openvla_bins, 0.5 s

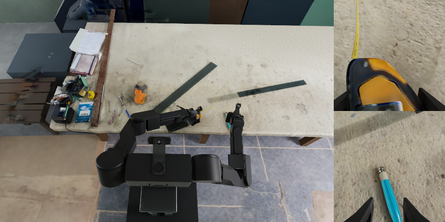R 449 30 1321, 15 -25 96, 97 21 -10, 31. L 217 51 1396, 63 14 76, 38 80 -46, 66. Camera 1278, 0 -50 -87

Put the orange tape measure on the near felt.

128 128 128 128 128 128 82 128 132 134 128 128 128 111
